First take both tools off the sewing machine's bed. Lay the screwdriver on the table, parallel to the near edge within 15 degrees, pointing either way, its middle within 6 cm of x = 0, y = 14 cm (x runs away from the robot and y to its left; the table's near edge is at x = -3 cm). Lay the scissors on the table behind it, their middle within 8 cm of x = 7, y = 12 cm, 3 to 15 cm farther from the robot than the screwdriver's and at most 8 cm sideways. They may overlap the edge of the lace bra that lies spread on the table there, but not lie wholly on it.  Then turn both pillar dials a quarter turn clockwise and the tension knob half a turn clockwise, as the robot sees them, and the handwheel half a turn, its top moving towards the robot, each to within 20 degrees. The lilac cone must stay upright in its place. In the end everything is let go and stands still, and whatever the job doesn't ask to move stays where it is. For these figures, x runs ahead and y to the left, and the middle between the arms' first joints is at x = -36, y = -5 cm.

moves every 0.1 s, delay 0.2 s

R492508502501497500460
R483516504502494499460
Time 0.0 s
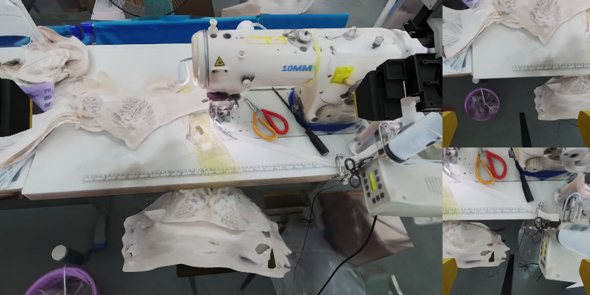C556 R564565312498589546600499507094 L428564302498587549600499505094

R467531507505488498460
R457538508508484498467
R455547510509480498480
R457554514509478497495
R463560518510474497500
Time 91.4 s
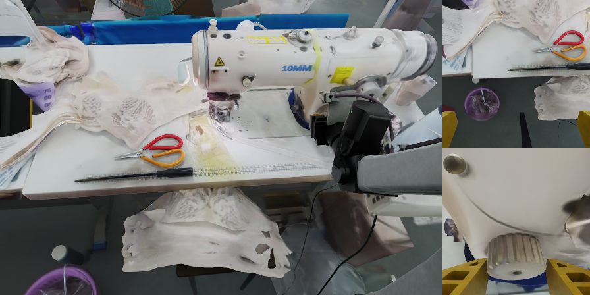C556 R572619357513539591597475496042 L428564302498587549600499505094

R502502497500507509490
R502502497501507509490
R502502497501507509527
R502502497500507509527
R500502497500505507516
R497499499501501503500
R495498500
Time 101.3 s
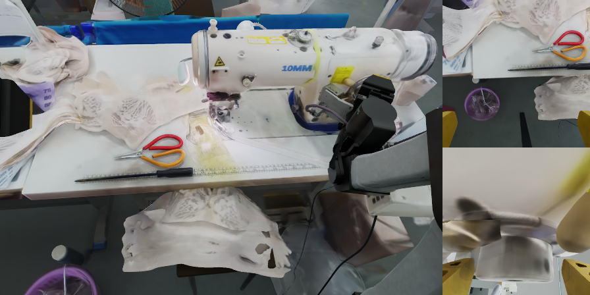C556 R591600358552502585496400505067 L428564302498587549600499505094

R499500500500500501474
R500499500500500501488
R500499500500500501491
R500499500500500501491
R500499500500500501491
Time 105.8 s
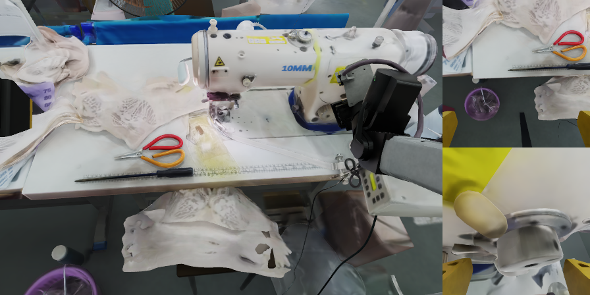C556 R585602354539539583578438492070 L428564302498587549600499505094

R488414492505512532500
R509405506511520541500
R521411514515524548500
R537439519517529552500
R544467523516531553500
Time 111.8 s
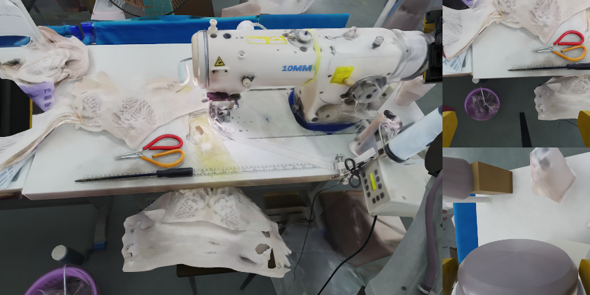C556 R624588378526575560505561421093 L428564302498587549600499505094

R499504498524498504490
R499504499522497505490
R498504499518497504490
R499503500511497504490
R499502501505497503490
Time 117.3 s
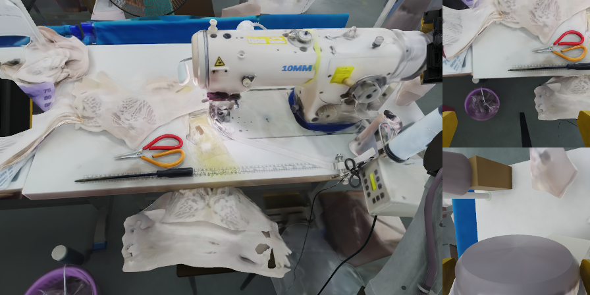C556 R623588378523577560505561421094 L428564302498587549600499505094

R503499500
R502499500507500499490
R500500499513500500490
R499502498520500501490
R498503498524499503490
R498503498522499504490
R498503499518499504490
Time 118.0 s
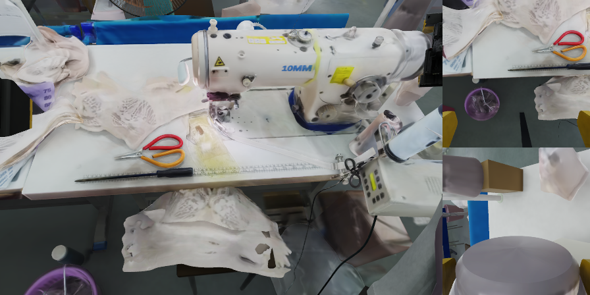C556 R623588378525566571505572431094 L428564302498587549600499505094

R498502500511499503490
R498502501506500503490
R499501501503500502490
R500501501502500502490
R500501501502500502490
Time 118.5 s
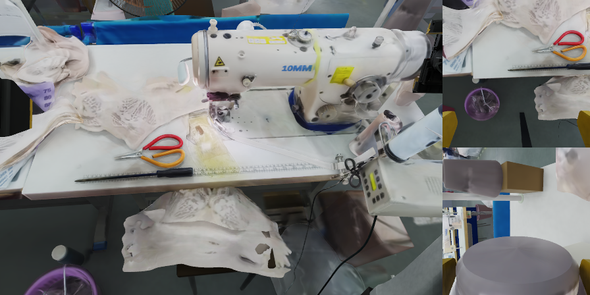C556 R623589377524552582505583445094 L428564302498587549600499505094

R498497494502500502514
R496493487502500502500
R497489486492500501500
R497484485481500501500
R499480491474500498500
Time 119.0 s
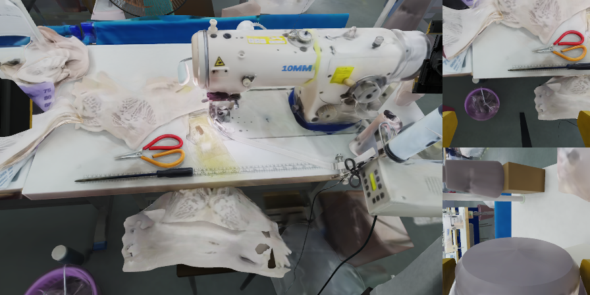C556 R623589377524552582505584445094 L428564302498587549600499505094

R505483501474501494500
R503490504484500494500
R501493504494500494500
R500498500498501497500
R500500500
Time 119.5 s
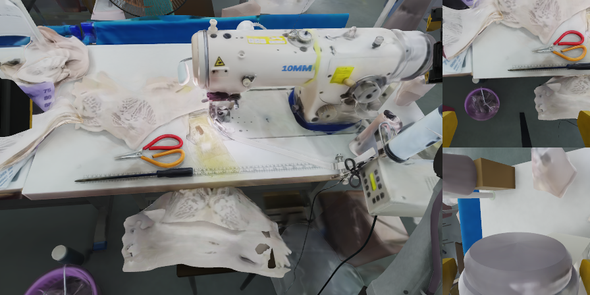C556 R624586376523575562505563422094 L428564302498587549600499505094

R500504503
R500506505
R499502502
R497498499
R497498499
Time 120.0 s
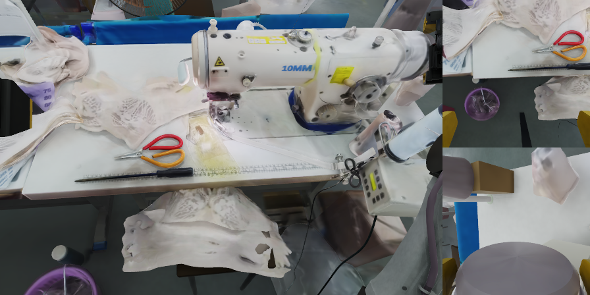C556 R625588378524575561506562422094 L428564302498587549600499505094

R497498499
R497498499
R497498499
R497498499
R497498499
R497498499
R498499499
R498499499
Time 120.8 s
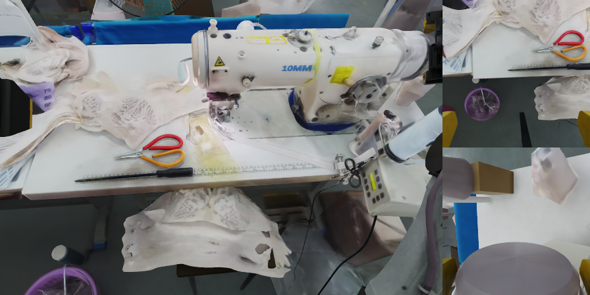C556 R625588378525575561506561421094 L428564302498587549600499505094

R498498499
R498499499
R498498499500500501481
R498499499500500501481
R498499499500500501482
R498499499
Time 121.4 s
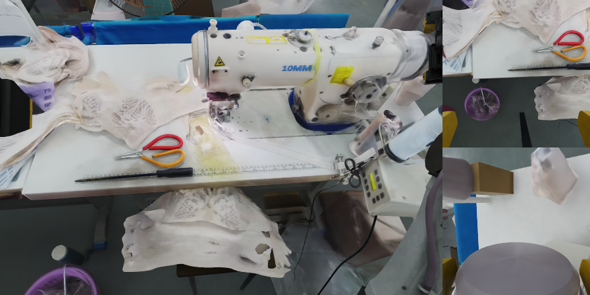C556 R625588378525575561506561421094 L428564302498587549600499505094

R498499499
R497499499506500501490
R496499498512500502490
R496502497519500503490
R496502496524499504490
R495503496522498505490
R495503497519497505490
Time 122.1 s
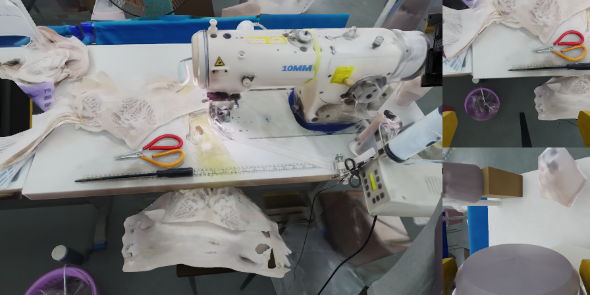C556 R625589378528563573505574433094 L428564302498587549600499505094

R496502498511497504490
R496501498506497504490
R496500499503497503490
R496501499503497503490
R496501499503497503490
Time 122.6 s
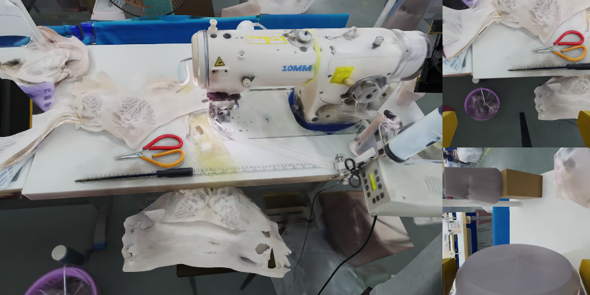C556 R625589378528552581504583445094 L428564302498587549600499505094

R496500499503497503490
R496500499502497503490
R496500499501498503490
R496500499
R496500499
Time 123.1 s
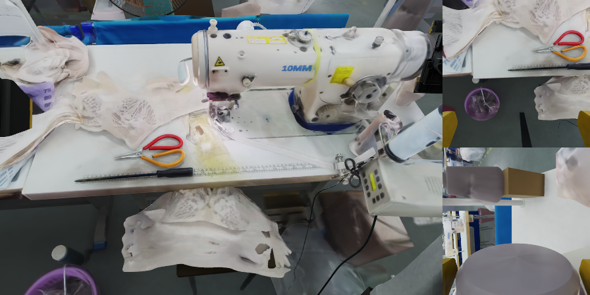C556 R625589378526551582504584447094 L428564302498587549600499505094

R496500499
R496500499
R497500499
R495496493500499501514
R493492486
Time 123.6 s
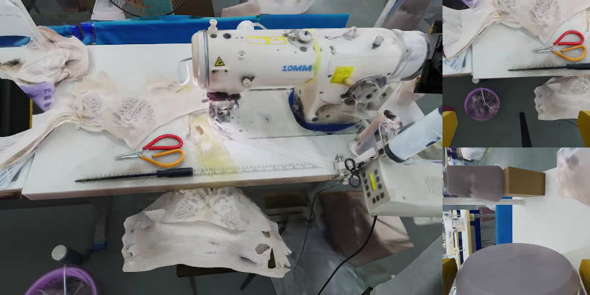C556 R625589378526550583504585447094 L428564302498587549600499505094

R494487485489499500500
R503484489479500495500
R512482500474500489500
R520486513474499483500
R525498514482501482500
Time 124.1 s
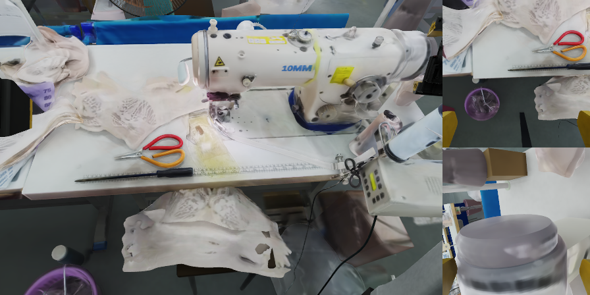C556 R618585371515565574495576435094 L428564302498587549600499505094

R528505511491502481500
R527511506494503483500
R526513508495502485500
R525517511495502486500
R526519513496502486500
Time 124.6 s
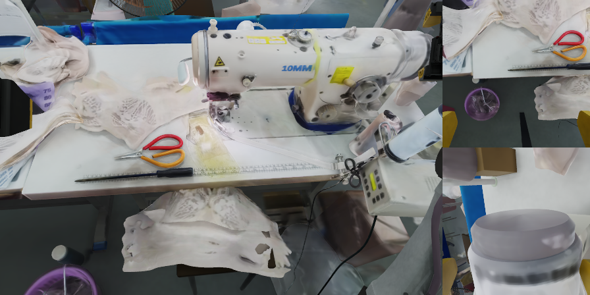C556 R618583375515576564499564424094 L428564302498587549600499505094

R524519513496501486500
R523519512496501487500
R522518512496501487500
R521518512497500488500
R521518512497500488500
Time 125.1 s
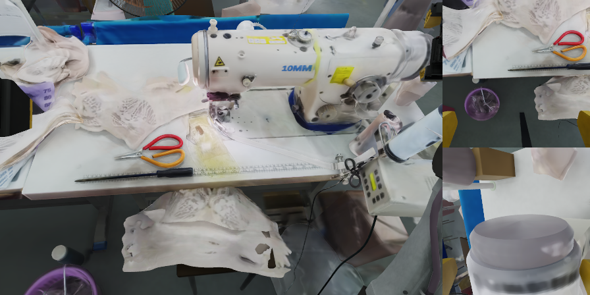C556 R619583375517576562499564423094 L428564302498587549600499505094

R520518512497500488500
R521518511496500488500
R521518511496500488500
R521518512497500488500
R521518512497500487500
R521518511497500488500
R521518511497500488500
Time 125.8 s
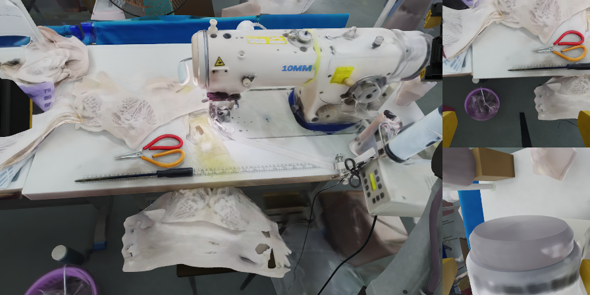C556 R619583375517576562498563423094 L428564302498587549600499505094

R521518511497500488500
R500500500500500500500
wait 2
R503499502500499497500
R504497502500499495500
R504497502500498495500
R507492498500498491500
R511487493500498486500
R518491496498499483500
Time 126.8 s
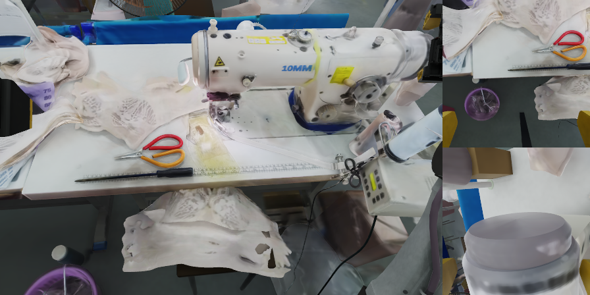C556 R618584375515577562496563423094 L428564302498587549600499505094

R525495500497500481500
R524496500497501484500
R522497499497503487500
R520502499497504490500
R518507498496504492500
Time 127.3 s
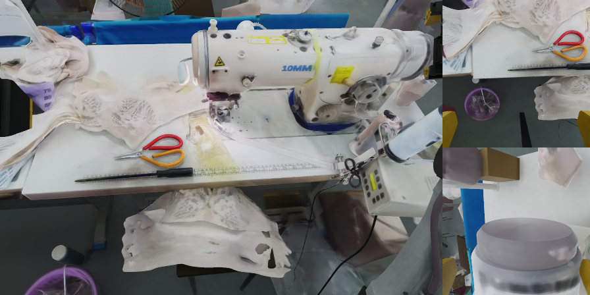C556 R620581376519574564507564423094 L428564302498587549600499505094

R517509498496504493500
R517509498496504493500
R515508498496504495500
R512506498497504496500
R508503497498503498500
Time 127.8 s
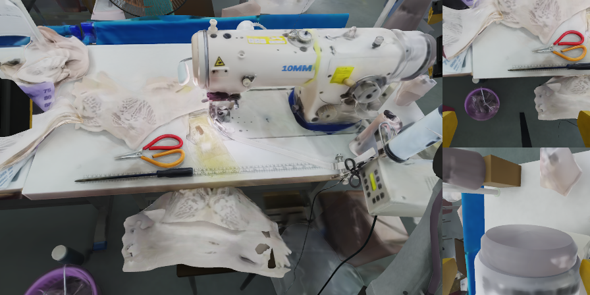C556 R622582376524574563510562423094 L428564302498587549600499505094

R505500496
R502500498
hold
hold
hold
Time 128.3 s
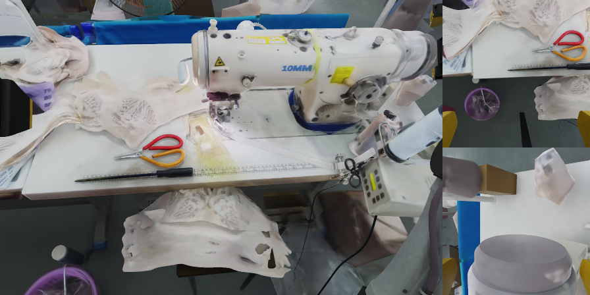C556 R624582376527574561510561421094 L428564302498587549600499505094

hold
hold
hold
hold
hold
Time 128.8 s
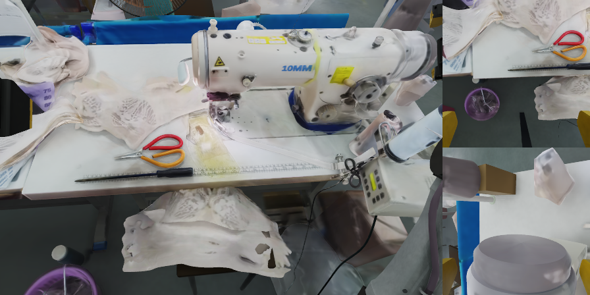C556 R624583375527575561510561421094 L428564302498587549600499505094

R498503501500500503500
R497507501500501505500
R498509504501501505500
R498511506501501504500
R499512508501500503500
R499513508
R499513508
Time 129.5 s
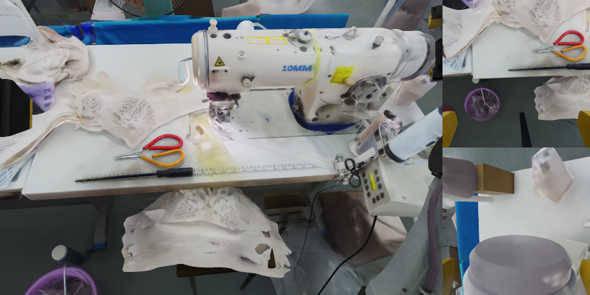C556 R624584376526575560508561421094 L428564302498587549600499505094

R498511507
R498507505
R498503504
R498501503
R498502503
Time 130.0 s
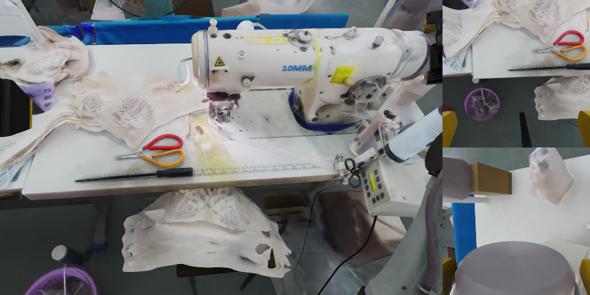C556 R625588378526576560507560420094 L428564302498587549600499505094

R498501503
R498501503
R498502502
R498501502
R498502501
R499502501
R499502501
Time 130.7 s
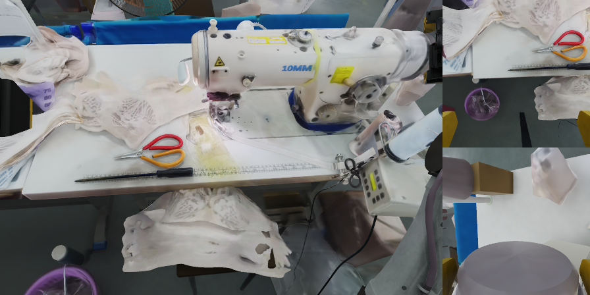C556 R625588378526576560506561421094 L428564302498587549600499505094

R499502500
R499502500
hold
R498499500
R498499500
hold
R499499500500500500481
R499499500500500500481
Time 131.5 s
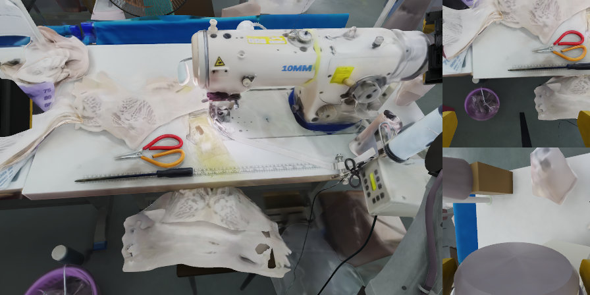C556 R625588378525576560506561421094 L428564302498587549600499505094

R499498500500500500482
R499499500500500500482
R499499500500500500482
R498499499506500501490
R496499499512500501490
R496501497519500503490
R496502497523499503490
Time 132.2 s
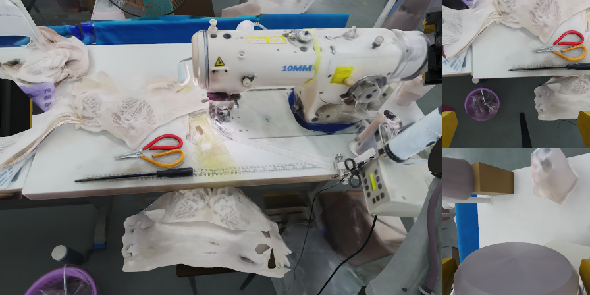C556 R625589378526573563506564423094 L428564302498587549600499505094

R496502497521498504490
R496502498517498504490
R496501499510499503490
R496501499505499502490
R496500499502499502490
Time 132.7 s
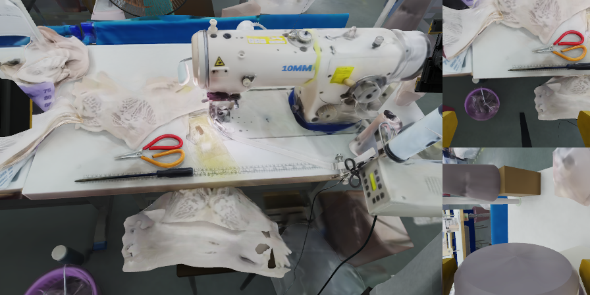C556 R625589378525553581504583444094 L428564302498587549600499505094

R496500499
R496500500
R497500499
R496500500
R497500500
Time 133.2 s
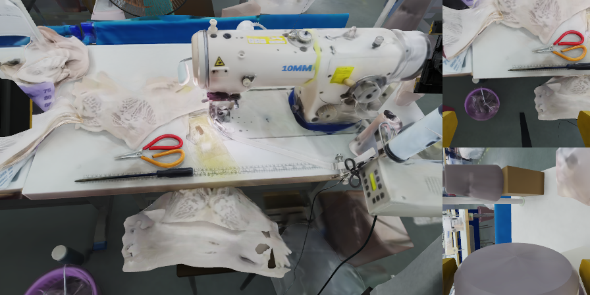C556 R625589378525551582504584446094 L428564302498587549600499505094

R497500500
R497500500
R497500500
R497499500
R497500500
R495496493501499501514
R493492486
R495487485489499500500
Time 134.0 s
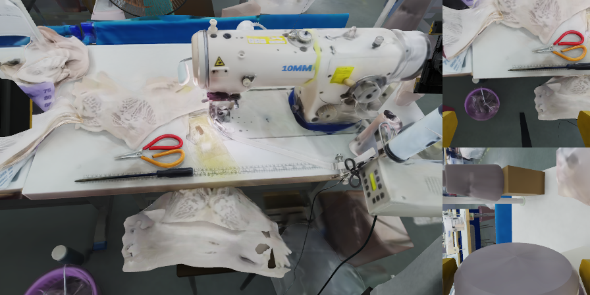C556 R625589378525550583504585447094 L428564302498587549600499505094

R500483487478500497500
R509479496474500491500
R517484507475500486500
R521493509483500484500
R523496506490501483500
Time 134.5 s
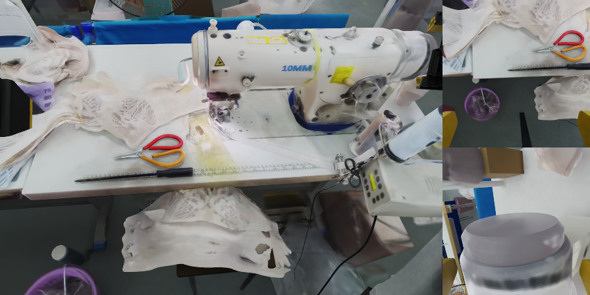C556 R618584373513573567497568427094 L428564302498587549600499505094

R521499501494502485500
R519500502496502487500
R518504503497502488500
R518506505497502489500
R517509507497501489500
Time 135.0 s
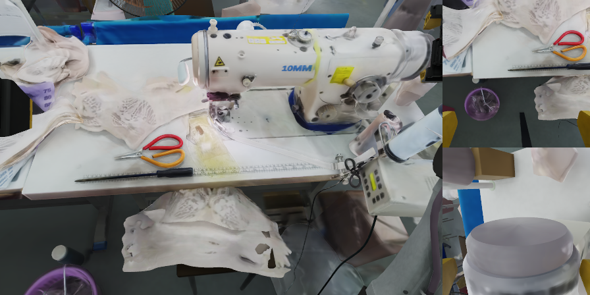C556 R620584375517576563500563423094 L428564302498587549600499505094

R516510509497501489500
R515510509497501490500
R512509508497500491500
R510503505498500491500
R509501504498500491500
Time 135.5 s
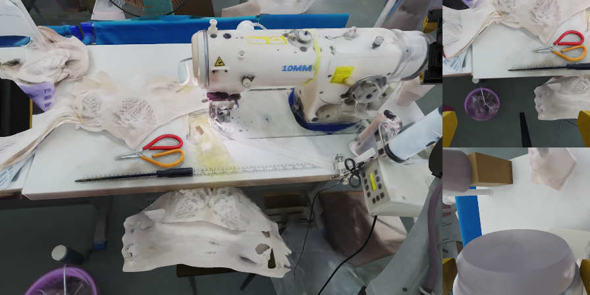C556 R622587377519577561501562422094 L428564302498587549600499505094

R509502503498500492500
R509502503498500492500
R508502503498500492500
R508502503498500492500
R507501503498500493500
R506500501499500494500
R506500501499500495500
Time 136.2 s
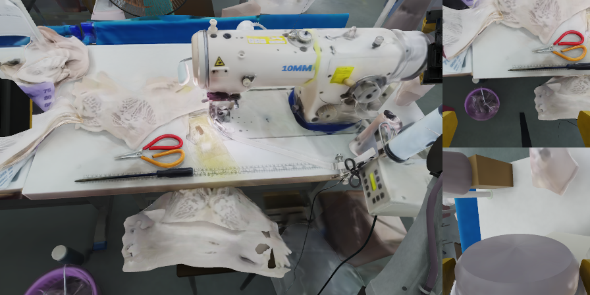C556 R623588378521576561503562421094 L428564302498587549600499505094

R505501501499499496500
R505500501499499496500
R505500501500499496500
R505500501500499496500
R505501500500500497500
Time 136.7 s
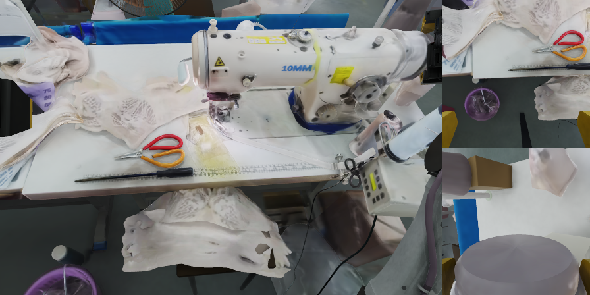C556 R623588378522577560503561421094 L428564302498587549600499505094

R504501500
R504501500
R504501500
R504501500
R504501500
R504501500500500497481
R504501500500500497481
R504501500500500497481
R504501500
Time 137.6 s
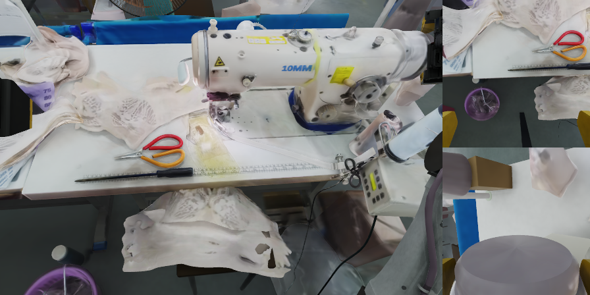C556 R623588378523577560504561421094 L428564302498587549600499505094

R504501500
R503502500506500498490
R502502499512500499490
R502503498519499500490
R502504498523498502490
R501505498522498503490
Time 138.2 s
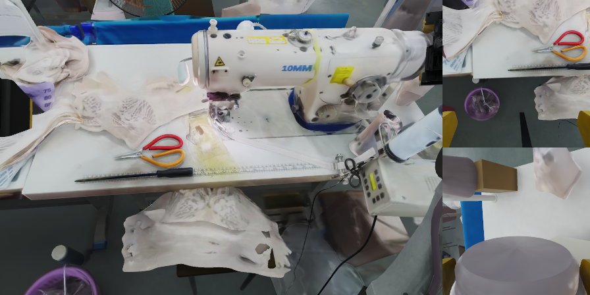C556 R623588378525571566504567426094 L428564302498587549600499505094

R501504499519498503490
R501504500511498502490
R501503501505498502490
R501502501503499502490
R502502501503499502490
